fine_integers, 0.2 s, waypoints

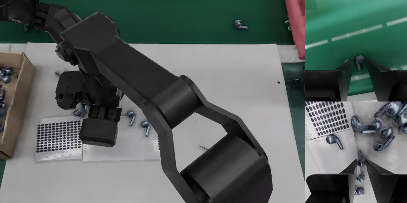R 337 37 36, -1 0 -100, 99 -12 -1, 15. L 582 231 28, 47 0 -88, -23 -97 -12, 27. Camera 85 -48 630, 42 0 -91, 1 -100 0
33717,3665,3571,-23464,-20773,119,1524,58223,23117,2833,-29632,3908,-7343,2671

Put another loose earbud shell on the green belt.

33729,3676,4345,-23467,-20774,127,940,58255,23117,3446,-29612,3905,-7403,2852
